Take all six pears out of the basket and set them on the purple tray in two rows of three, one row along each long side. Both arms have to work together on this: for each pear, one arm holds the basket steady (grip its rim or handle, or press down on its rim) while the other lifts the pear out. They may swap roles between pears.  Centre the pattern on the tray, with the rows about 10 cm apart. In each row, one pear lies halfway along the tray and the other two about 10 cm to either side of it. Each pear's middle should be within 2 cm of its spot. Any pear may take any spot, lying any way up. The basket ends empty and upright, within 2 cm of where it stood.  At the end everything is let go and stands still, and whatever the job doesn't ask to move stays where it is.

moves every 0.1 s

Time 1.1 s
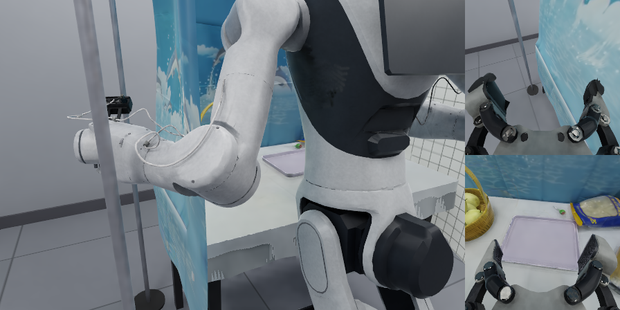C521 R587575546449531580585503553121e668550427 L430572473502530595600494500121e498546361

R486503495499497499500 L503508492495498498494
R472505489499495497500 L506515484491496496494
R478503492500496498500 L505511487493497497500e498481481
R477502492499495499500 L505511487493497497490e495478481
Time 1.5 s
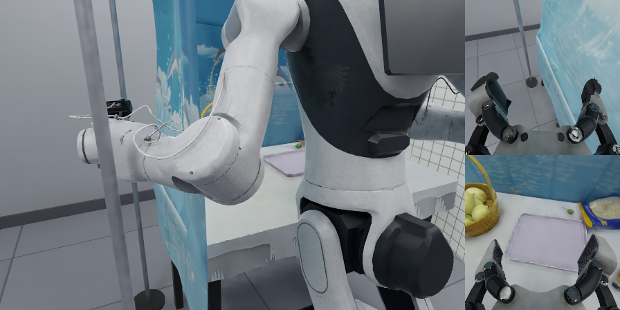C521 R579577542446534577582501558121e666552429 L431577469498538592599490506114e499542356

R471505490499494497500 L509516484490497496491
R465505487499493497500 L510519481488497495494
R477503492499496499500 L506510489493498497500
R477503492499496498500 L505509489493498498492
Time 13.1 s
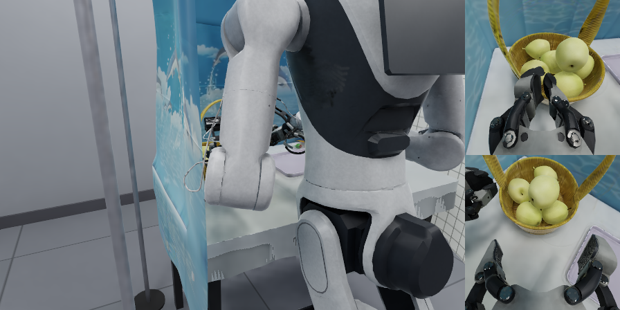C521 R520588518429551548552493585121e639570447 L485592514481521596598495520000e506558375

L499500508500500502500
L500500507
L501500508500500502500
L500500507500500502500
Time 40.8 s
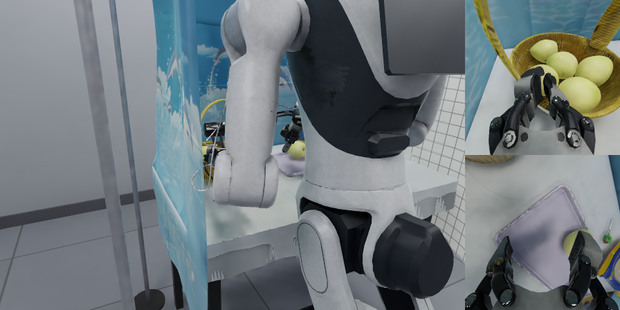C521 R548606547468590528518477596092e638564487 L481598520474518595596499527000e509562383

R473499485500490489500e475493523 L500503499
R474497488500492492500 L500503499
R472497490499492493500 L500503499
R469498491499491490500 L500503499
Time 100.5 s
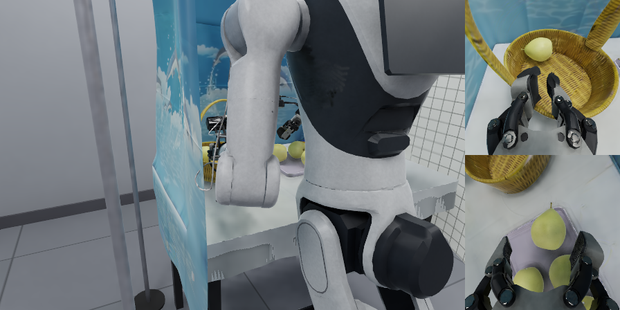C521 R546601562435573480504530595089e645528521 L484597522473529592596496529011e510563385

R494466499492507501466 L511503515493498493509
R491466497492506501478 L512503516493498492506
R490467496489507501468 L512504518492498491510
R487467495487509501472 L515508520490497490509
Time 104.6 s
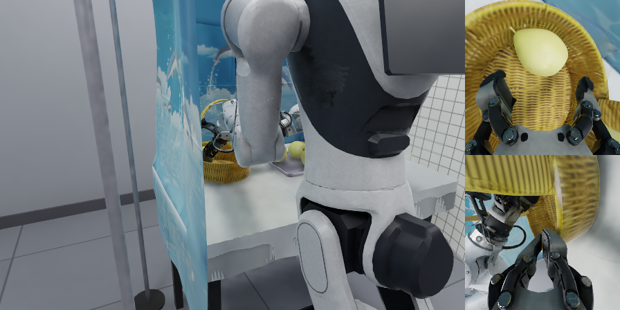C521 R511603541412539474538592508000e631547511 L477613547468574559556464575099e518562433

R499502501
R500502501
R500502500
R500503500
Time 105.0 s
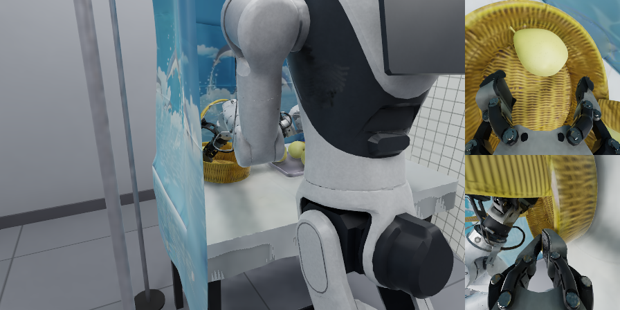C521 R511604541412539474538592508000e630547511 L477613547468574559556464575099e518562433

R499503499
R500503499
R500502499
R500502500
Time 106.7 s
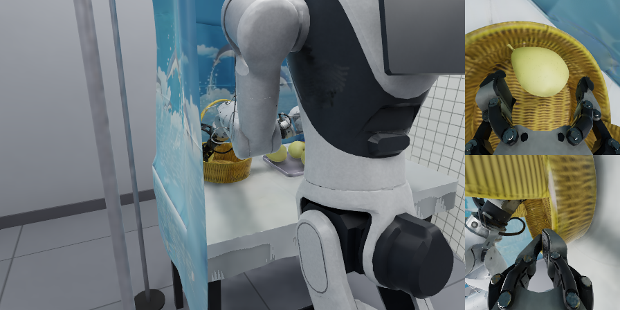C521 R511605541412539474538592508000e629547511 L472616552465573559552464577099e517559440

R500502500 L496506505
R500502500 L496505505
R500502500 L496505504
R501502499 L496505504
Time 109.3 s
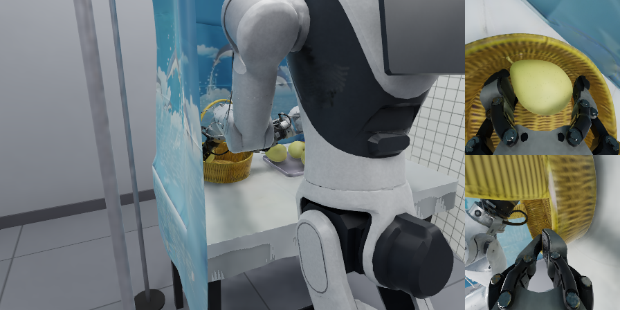C521 R511605541412539474538592508000e629547511 L469619556466573559554464576090e513557444

R501502499 L507500498499507501500
R501502499 L509501498498509501500
R501502499 L510501498498510502500
R501502499 L511501497498510502500
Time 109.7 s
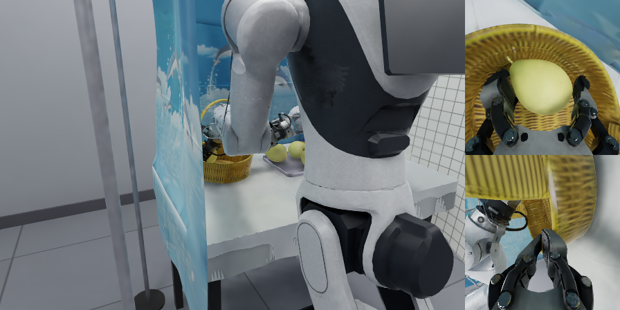C521 R511605541411539474538592508000e629547511 L472618555471574561563467570090e511558441

R501502499 L512501496498511502500
R501502499 L512501496498511502500
R501502499 L512501496498511502500
R501502499 L512501497498510502500
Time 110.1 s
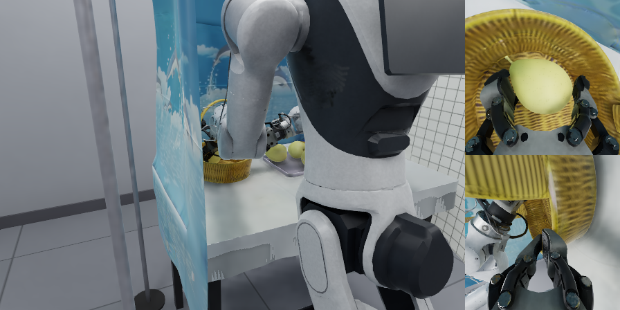C521 R511605541411539474538592508000e629547511 L476618554478575562574471561090e508560437

R501502499 L510501497498509502500
R501502499 L509501498498507501500e491501495
R501502499 L508501498499507501500
R501502499 L509500498498508501500
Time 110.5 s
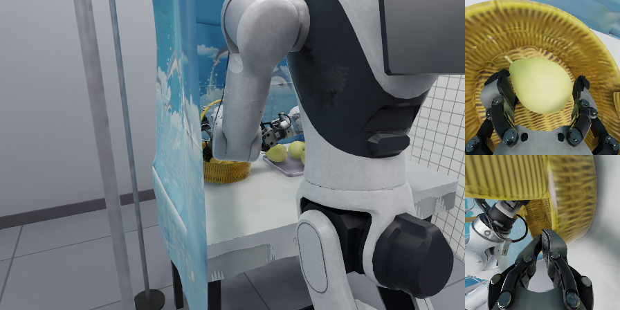C521 R511605541411539474538592508000e629547511 L479618554483576563580474553090e505560435

R501502499 L507501498499505500500
R501502499 L505500499499503500500
R501502499 L506500499499504500500
R501502499 L505500500500503500514
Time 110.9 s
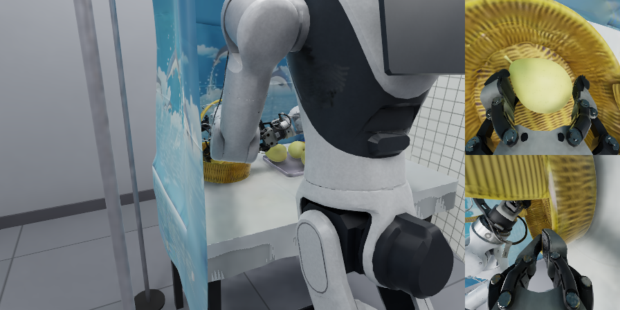C521 R511605541411539474538592508000e629547511 L481619553486577562583475550091e504561434

R501502499 L502500500500502500514
R501502499 L500499501500501501510
R501502499 L499498502
R501502499 L499497502
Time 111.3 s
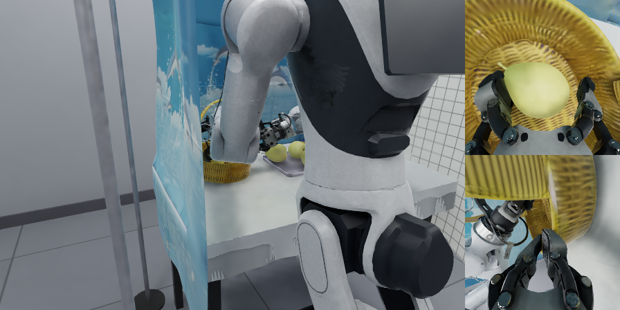C521 R511605541411539474538592508000e629547511 L482619553487577562583475549102e504561434

R501502499 L499498502
R501502499 L499498501
R501502499
R501502499
R501502499
R501502499
R501502499
R501502499
R501502499
R501502499
R501502499 L500501500500497499500
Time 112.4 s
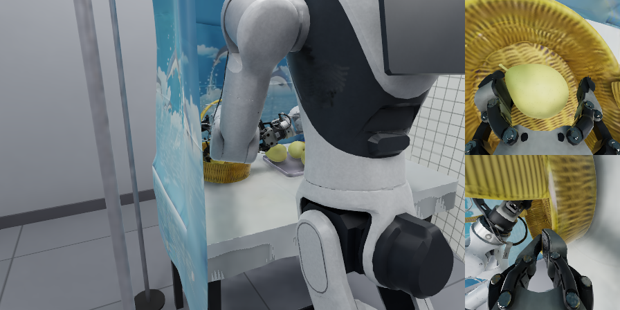C521 R511605541411539474538592508000e629547511 L482618553486577563583475550102e504560435

R501502499 L500501499499495498500
R501502499 L501502499498493497500
R501502499 L500502499498491496500
R501502499 L500502500498488495500
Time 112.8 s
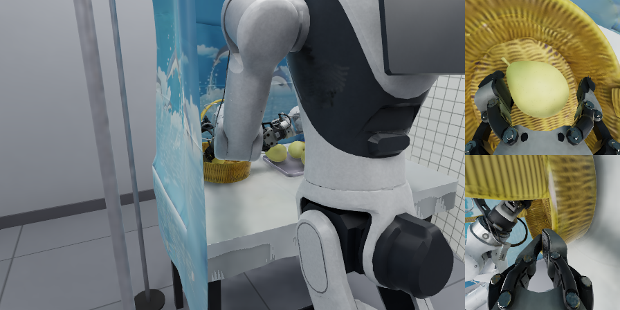C521 R511605541411539474538592508000e629547511 L481619552482579559576473560102e507560437

R501502499 L500503499497486495500
R501502499 L500502499497485494500
R501502499 L500502500497485494500
R501502499 L500502500498486495500
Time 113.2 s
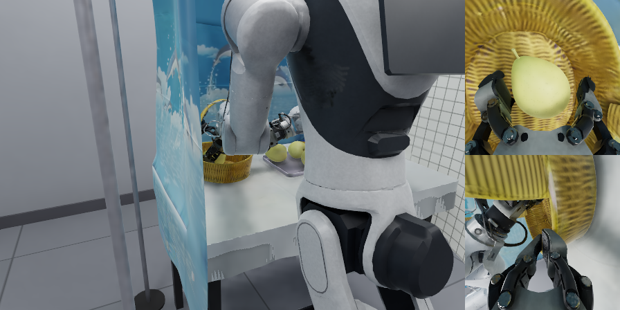C521 R511605541411539474538592508000e629547511 L481621550476583551559471575102e511558442

R501502499 L501502500498486495500
R501502499 L501502499498488495500
R501502499 L501501500498491495500
R501502499 L501501500498493497500
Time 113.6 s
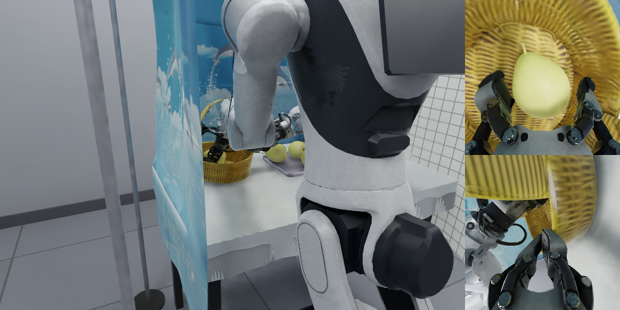C521 R511605541411539474538592508000e629547511 L481621549474586544544470585102e514556446

R501502499 L501501500499495498500e510495507
R501502499 L502501500500497498460e508497504
R501502499 L502502500500499498460
R501502499 L500502500500500500460
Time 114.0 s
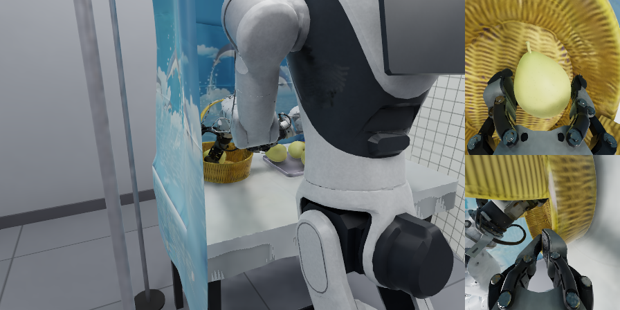C521 R511605541411539474538592508000e629547511 L481621549473586543541470586083e516555447

R501502499 L501501500500500500460
R501502499 L501501499499500500460
R501502499 L501501499499500500460
R501502499
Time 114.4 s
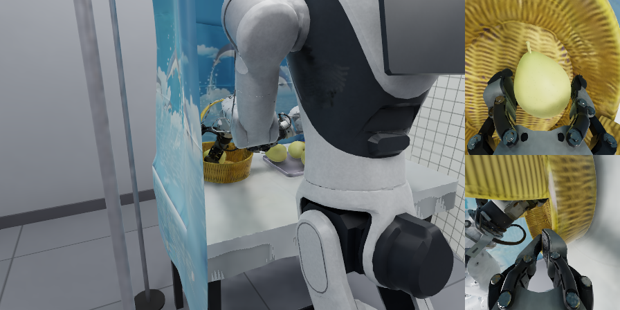C521 R511605541411539474538592508000e629547511 L481621549473586543541470586083e516555447

R501502499
R501502499
R501502499
R501502499
R501502499
R501502499
R501502499
R501502499 L501500497500503502490
R501502499 L502498494500506504490
R501502499 L503495490500509507490
R501502499 L503493488500512510490
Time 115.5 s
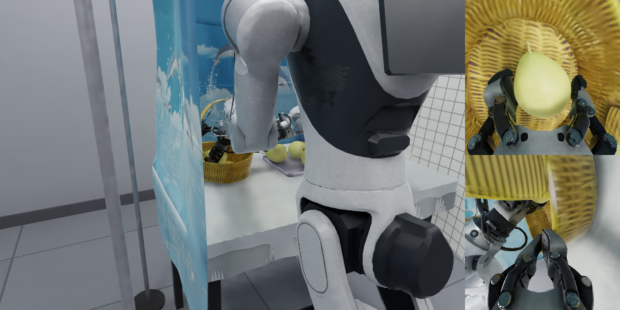C521 R511605541411539474538592508000e629547511 L482621546472585544552474582083e516558442

R501502499 L504490488501514512490
R501502499 L505488487501515513490e501512473
R501502499 L506489486500515513490e502511472
R501502499 L507490486500515511490
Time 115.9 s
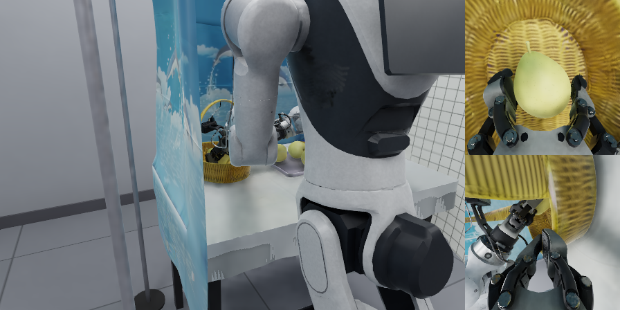C521 R511605541411539474538592508000e629547511 L484617541467580550572486568083e514563431

R501502499 L505489487501515512490
R501502499 L504487487501515513490
R501502499 L506488487501515512490
R501502499 L505488487501514511490e492504474
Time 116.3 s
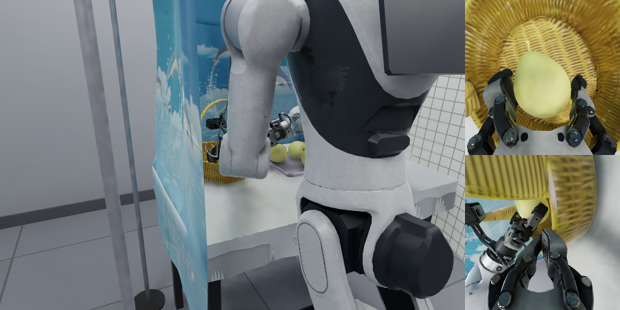C521 R511605541411539474538592508000e629547511 L486613536466574558586500551083e510565420

R501502499 L509485487503511508490e497504474
R501502499 L513482486504509505490
R501502499 L518476487507505500490
R501502499 L521471488510501495490
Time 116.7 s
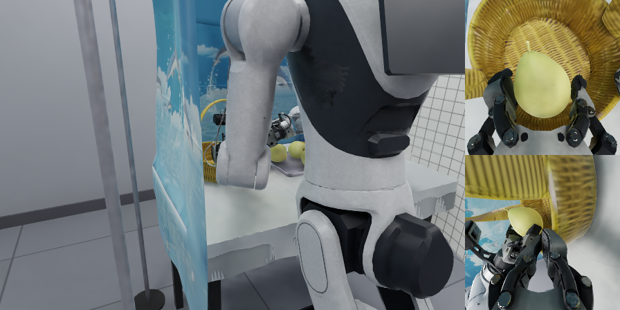C521 R511605541411539474538592508000e629547511 L492606531469569566591500542083e510566410

R501502499 L521471490510499493490
R501502499 L520472489510499492490
R501502499 L522471489511498491490
R501502499 L523470489511498491490
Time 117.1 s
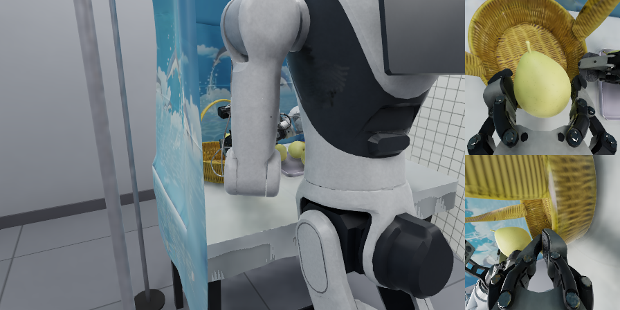C521 R511605541411539474538592508000e629547511 L501596526476563574589484543083e514566401

R501502499 L527473488508499489490
R501502499 L528477487505500486490
R501502499 L522482490503500489490
R500502499 L518492492498501488490e513498496
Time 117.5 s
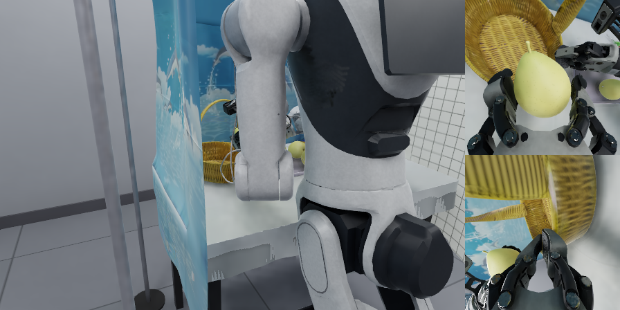C521 R511605541411539474538592508000e629547511 L511590521487563576584467542083e519565395

R501502499 L521500492494503485490e512500502
R501502499 L520501493493503484490
R501502499 L519502494493503484490
R508489501 L521502497493506486490
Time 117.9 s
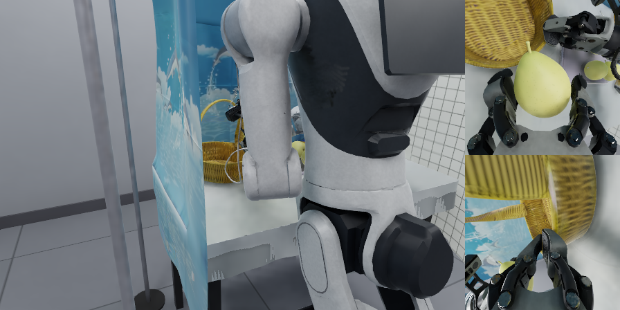C521 R511604541412539474539592508000e630547511 L522594517507573568577453542083e522565397

R515476503 L523503500493509488490
R522472510503499500514 L521504506495512494490
R526477514506497498511 L517503511498513500490
R523484513505497497508 L512502510499511502490
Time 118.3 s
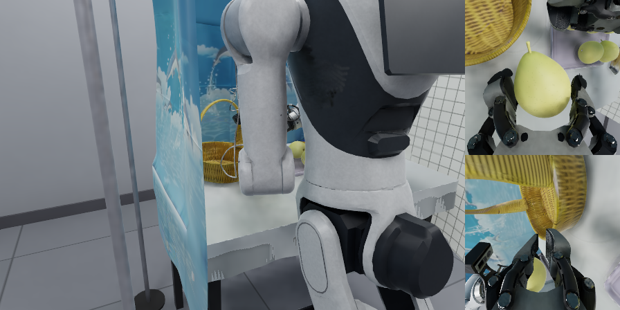C521 R521598545414543474542590512010e640543513 L531598519524577559580450533083e520566404

R523487515506497497517 L511501510500511503490
R527490516507496496517 L510501511501512504490
R531490519508496495511 L511501511501512504490
R518491512505498497500e509495500 L506500508501507502490
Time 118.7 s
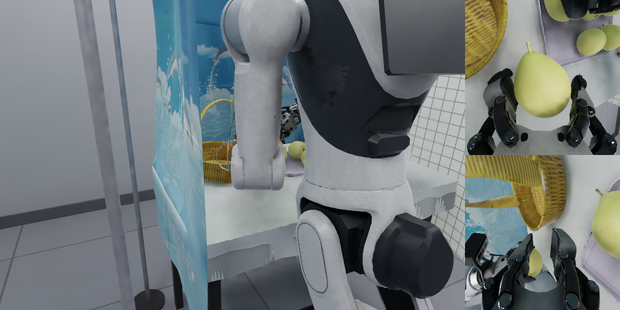C521 R532596551418552475547585522027e646538515 L536599523529578555586454520083e516566410

R518491512505498497517e509496500 L507500508501507502490e485499512
R524492513506496496516 L510501509501510504490e482499516
R531491519508496495510 L510501511501512505490
R517491513505498498500 L507499508501508503490
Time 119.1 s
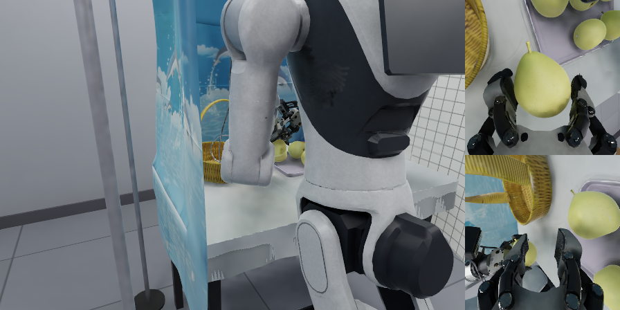C521 R542594556423559476552580531043e650535515 L540601526533580551590457508083e511566415

R518492512505498497518 L506499508501507503490
R525492514507496495517 L509501509501510504490
R531490520508496495511 L511501511501512504490
R517492511505497498500 L508499508501508502490e487496515
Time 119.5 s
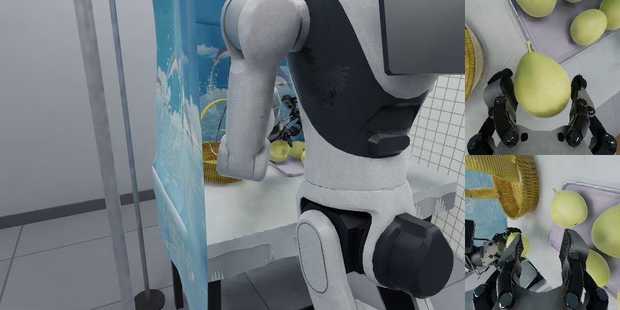C521 R552593562428566478555573539059e653531516 L544602529536581546592461495083e509565421

R518494512504498497522 L508499508501507502490e486495516
R525494514506496496522 L508501510501510504490
R532492521507497495514e508494499 L511501512501512504490
R519494513504498497500e504498499 L507499508501507503490
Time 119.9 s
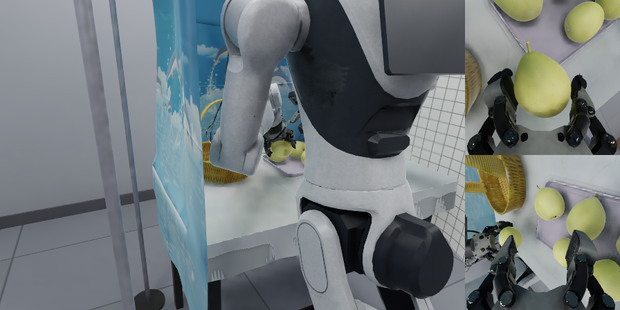C521 R562592568434572481558566547081e656528516 L548603532538583541592466483083e505563427

R517495511504498498526 L508499508501508503490
R525497513505497496526 L511501510501511504490e492492521
R531495519505498495516 L512500512501512504490e491490524
R526495517504498496517 L513502514501515505490
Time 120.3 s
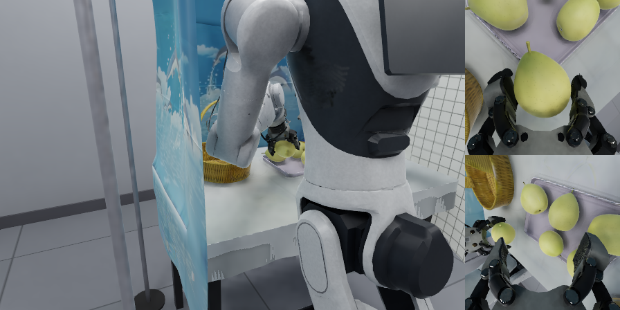C521 R573592573439577483561560553109e658526516 L553605535540585534590470468083e504560435

R522496514504498497514 L517503516501517506490
R512497508503498499509 L518502516501517506490
R503496503 L516502515501516505490
R498497500 L511507512501511503490
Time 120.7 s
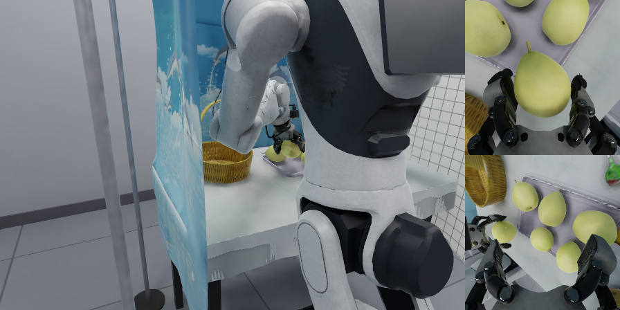C521 R577592576441579484561557555120e658525516 L560608540541588525582477448083e505555445

R498497500 L509512510501508503490e501489517
R498497500 L505516505500504502490e499493510
R498497500 L502515503
R498497499 L501513501
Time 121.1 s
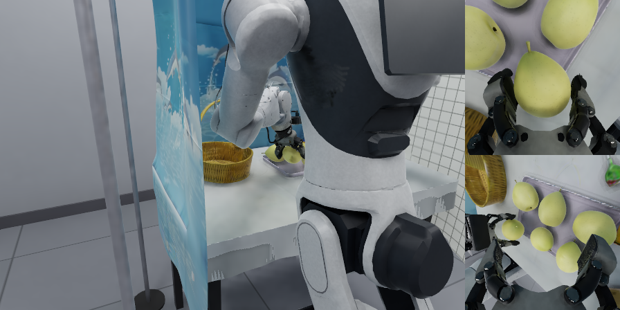C521 R577592576441579484561557556120e658525516 L561614542540589523580478444083e506553449

R498498499 L501510501
R499498500 L501507501
Re501494502 L502502502
Re501494502 L502502502
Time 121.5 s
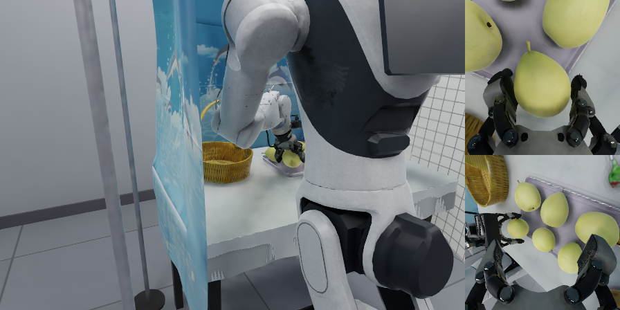C521 R577591576440579484560557556120e658524517 L561618541540589523580478444083e506553449

R502501501 L502503502
L501505501
L502505501
L502503501
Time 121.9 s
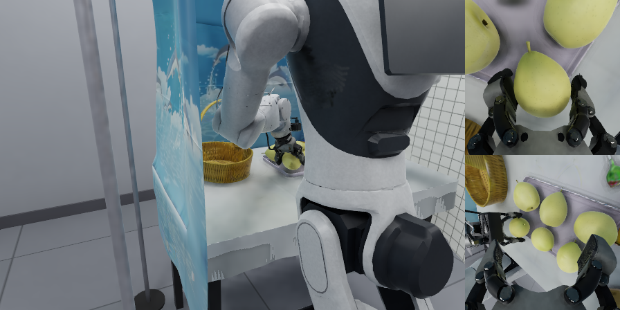C521 R577592576441579484561557556120e658524517 L561621541540589523580478444083e507553449

L502500502501501499515
L502498502501501499515
L501497502501500500513
L500497502
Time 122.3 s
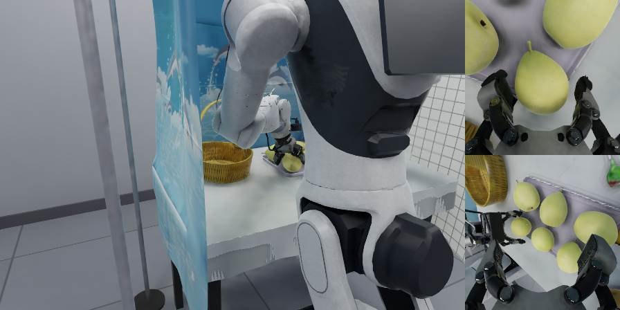C521 R577591576441579484561557556120e658524517 L562621542540588523580478443096e507553449

L501497501
hold
hold
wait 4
L496490499
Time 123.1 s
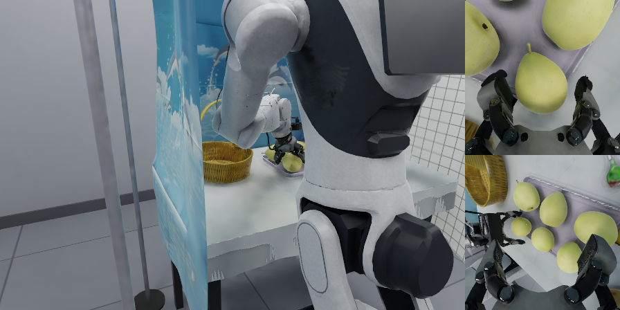C521 R577591576441579484561557556120e658524517 L562619542540589523580479443096e506553449

L493479498
L492468498
L490462497
L490461502
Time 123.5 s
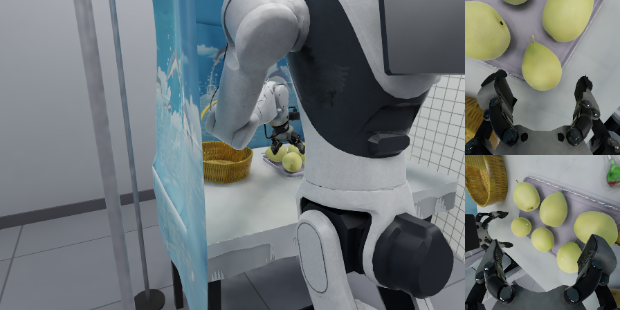C521 R577591576441579484561557556120e658524517 L558607540540589523580479443096e502553448

L491462507
L493471510
L495479510e489488512
L498490506e491491509
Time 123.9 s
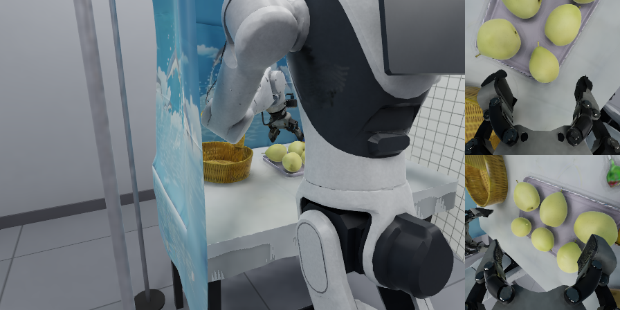C521 R577591576441579484561557556120e658524517 L556597543541588523579478443096e499550451

L497497504
hold
hold
hold
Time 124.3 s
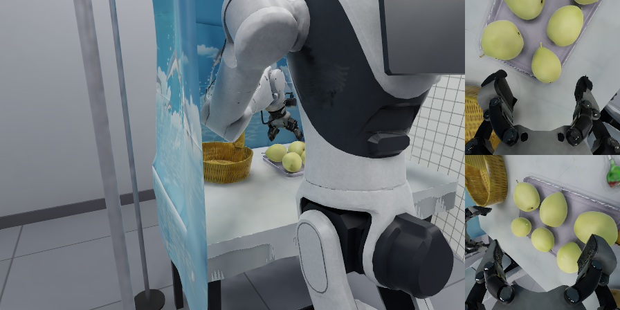C521 R577591576441579484561557556120e658524517 L555597543540588524580479443096e499549452

hold
hold
hold
hold
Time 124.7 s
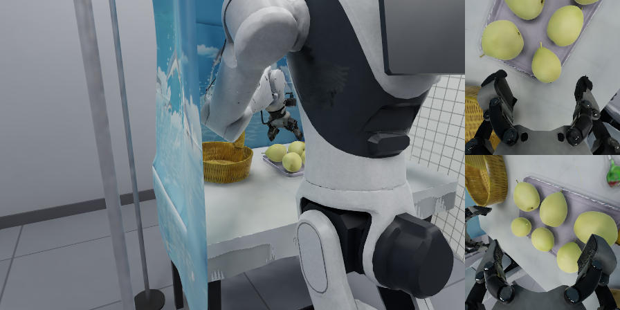C521 R577591576441579484561557556120e658524517 L555597543540588524580479443096e499549452

hold
hold
hold
hold
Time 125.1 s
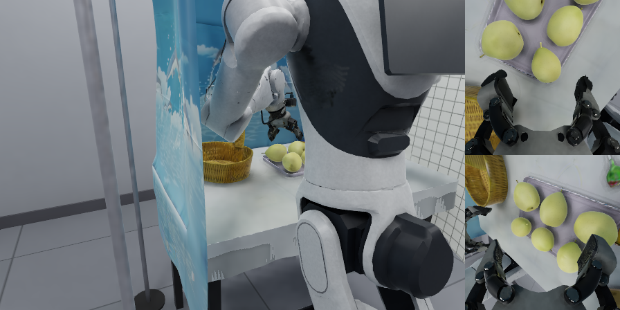C521 R577591576441579484561557556120e658524517 L555597543540588524580479443096e499549452

done
